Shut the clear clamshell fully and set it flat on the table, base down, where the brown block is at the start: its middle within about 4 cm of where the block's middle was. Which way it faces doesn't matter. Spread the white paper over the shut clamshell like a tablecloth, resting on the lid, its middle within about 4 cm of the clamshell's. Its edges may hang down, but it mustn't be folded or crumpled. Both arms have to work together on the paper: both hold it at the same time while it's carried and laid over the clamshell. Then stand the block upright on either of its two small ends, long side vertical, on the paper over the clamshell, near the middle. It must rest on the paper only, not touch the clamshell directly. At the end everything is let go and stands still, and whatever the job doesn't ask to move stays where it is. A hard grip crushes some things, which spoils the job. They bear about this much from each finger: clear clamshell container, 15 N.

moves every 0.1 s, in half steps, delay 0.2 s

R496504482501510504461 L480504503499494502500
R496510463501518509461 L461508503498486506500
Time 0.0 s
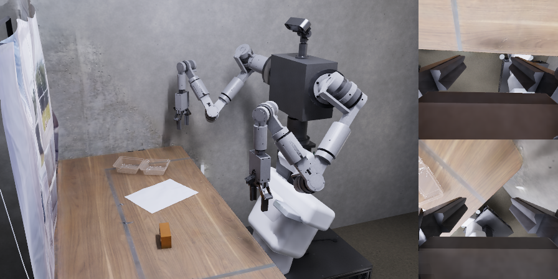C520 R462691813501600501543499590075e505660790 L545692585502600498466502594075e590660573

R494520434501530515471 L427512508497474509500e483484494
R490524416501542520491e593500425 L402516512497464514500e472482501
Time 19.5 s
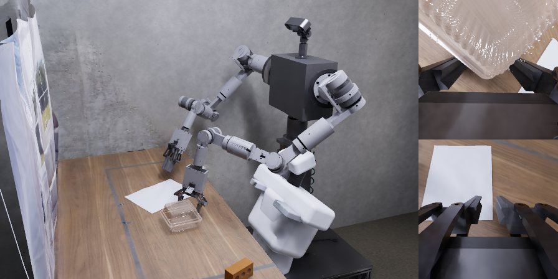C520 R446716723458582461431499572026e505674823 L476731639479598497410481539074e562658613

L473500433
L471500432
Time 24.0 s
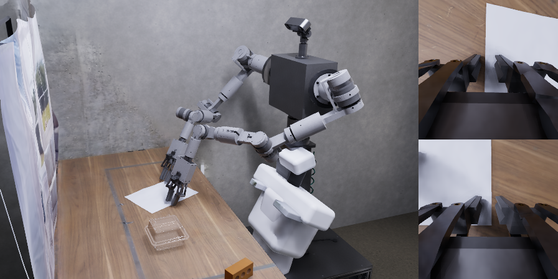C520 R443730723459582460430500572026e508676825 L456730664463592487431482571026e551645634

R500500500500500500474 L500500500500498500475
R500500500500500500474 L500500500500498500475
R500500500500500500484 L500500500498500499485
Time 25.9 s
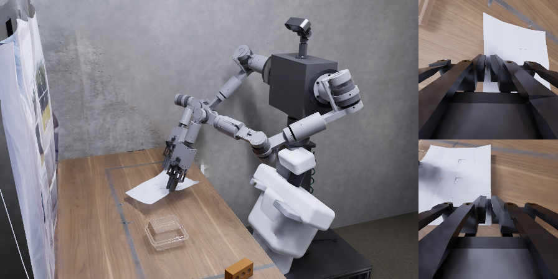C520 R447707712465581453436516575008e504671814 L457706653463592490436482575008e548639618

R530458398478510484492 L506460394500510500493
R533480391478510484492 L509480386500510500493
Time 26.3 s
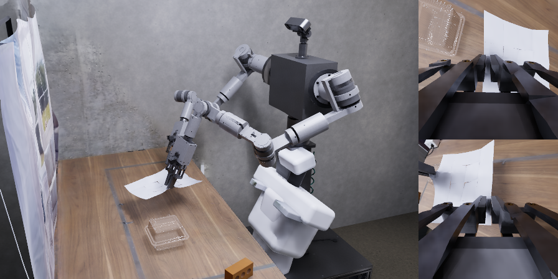C520 R453696693471577443445536576008e507669800 L458695633462592493443483580008e550636600

R531498390478510486492e549494441 L509502386500510500493
R534498389476510485492 L511502387500510500493
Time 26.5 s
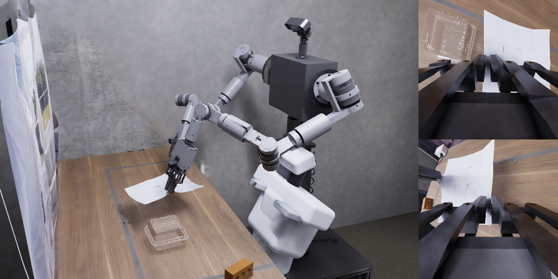C520 R456695681473573438450545574008e511668794 L459694621462592494445483582008e554636591

R534498387475510487492 L511500387500508500493
R534498387477510487492 L509500386500508500493
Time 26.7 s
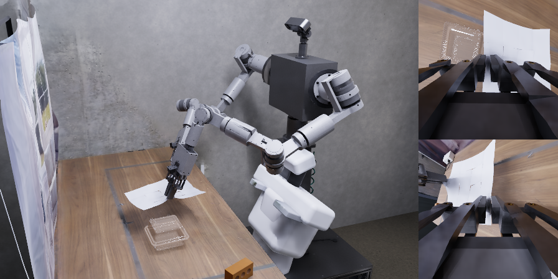C520 R459695669474569432456554572008e516667788 L460695609462592495449483585008e558636584

R534498387477510487492 L509500386500510500493
R534498389475510487492 L508500388500510500493
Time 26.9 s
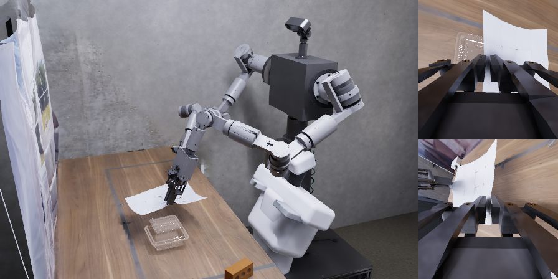C520 R463695657475564427462562568008e520666782 L461694598462592497453483587008e562635577

R532500393476510489492e513472458 L509500393502508501493
R522516416487506495492e497470467 L508518418e523504478
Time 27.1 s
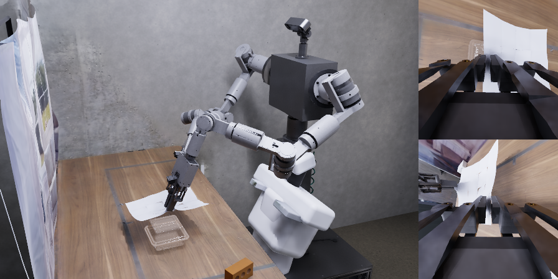C520 R466695645474559423468570564008e523664777 L462694586462592498457484589008e566633571

R513532441 L508538441e518516492
R506538470 L507546475
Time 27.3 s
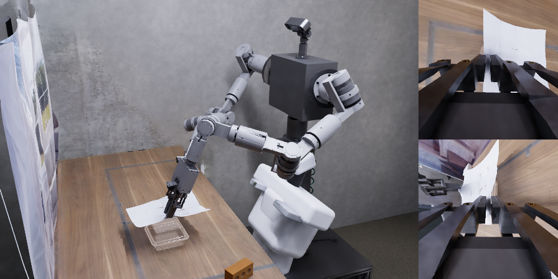C520 R469697635474554420473576560008e525661773 L462695574461592500459483590008e568632567

R501538492 L503544491
R501538498 L501540498
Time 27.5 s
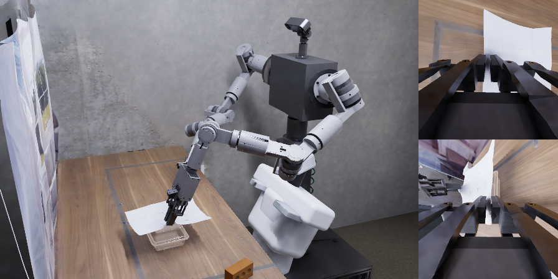C520 R469701630473553420473576559008e524658770 L463699569461592500459483590008e570634567

R500536500 L502538501
R500518500 L500520500
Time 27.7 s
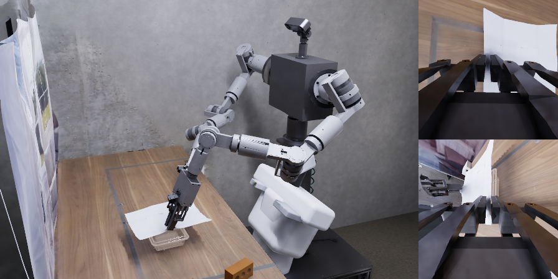C520 R469704629473553420473576559008e524658770 L463703569461592500459482589008e571636567

L500506500
hold
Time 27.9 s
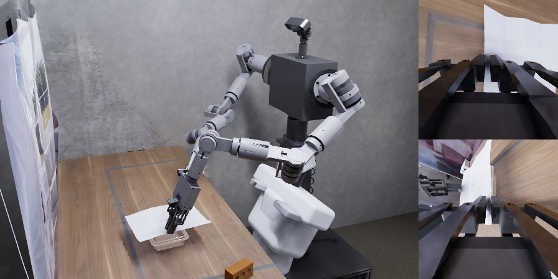C520 R470708630473553420473576559008e524658770 L464707569462592500459482589008e572637567

hold
hold
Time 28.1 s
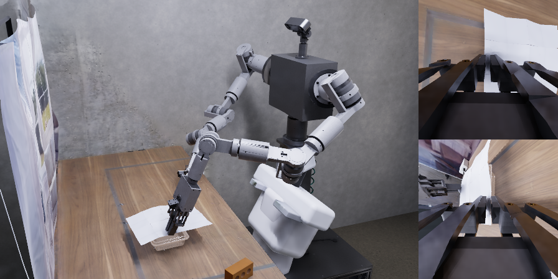C520 R470709630473554420473576560008e524658770 L464708569462592500458483589008e572637567

R500502500500500500528 L500502500500500500540
R498504499500500500528 L500504500500500500540
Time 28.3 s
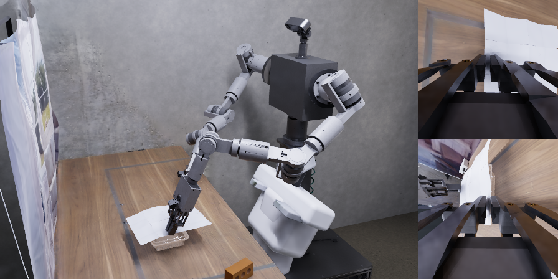C520 R470709630473554420473576560008e524658770 L464708569462592500458483589008e572637567

R500502500500500500525 L500504500500500500540
R500502500498500499507 L500504500500500500540
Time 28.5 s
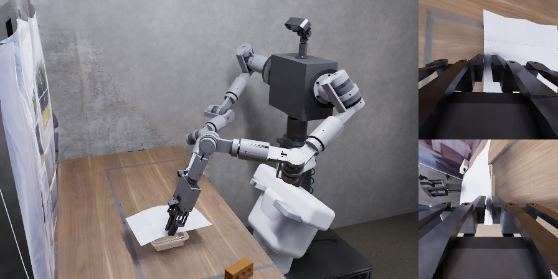C520 R470709630473553420473576559019e524658770 L464708569462592500459482589023e572637567

R503492516 L501484498500500500528
R506482532 L501464496498500499517
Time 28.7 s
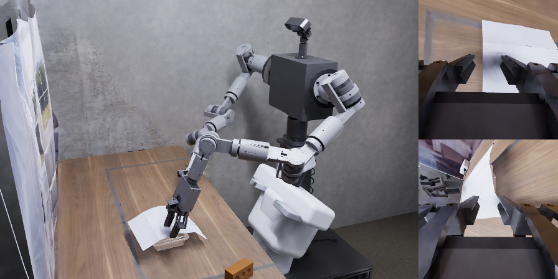C520 R470708629473553419473576559034e524658770 L464708569461592500459482589052e572637568

R509478558e501548556 L518448485499498496505
R510472580e500556572 L534438476503498492500
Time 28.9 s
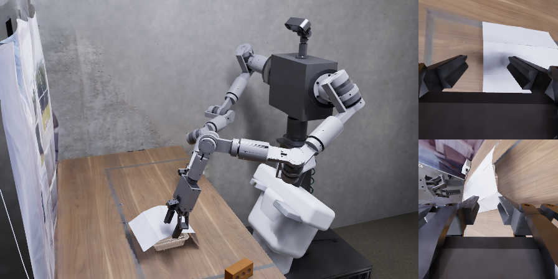C520 R471706631474552419473577558035e525660772 L464707569462593500459483589072e572637567

R510480603 L564468457505494485500
R510486614 L590502445506490479500
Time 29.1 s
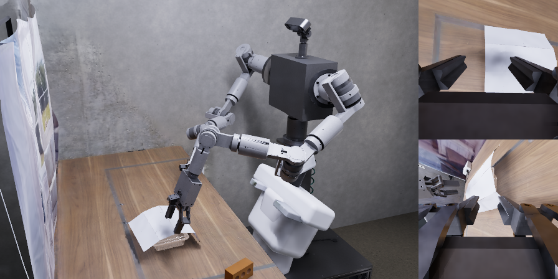C520 R472703637474552418473577558035e526666778 L467701567464593500458484589074e571634566

R510492620 L600516440504488476500
R510488620 L602516441505488474500
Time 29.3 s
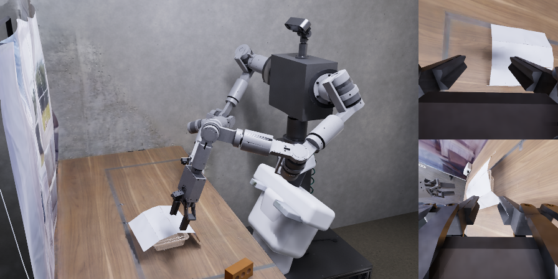C520 R473700648474552418472577558035e527672787 L474698563469595501455485588074e573631563

R509492610 L602516441507488475500
R508494596 L597514443506488477500
